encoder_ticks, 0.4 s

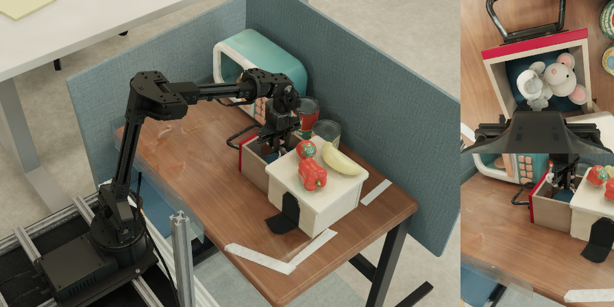R joints -4 19 1 2 72 -88, 361 -27 103, 1 -1 -100, 99 -14 2, 12. Camera -244 -694 981, 41 57 -71, 81 -59 0
1997,2260,2055,2074,2866,1051,12

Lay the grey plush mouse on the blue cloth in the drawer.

1994,2292,2097,2079,2799,1041,0
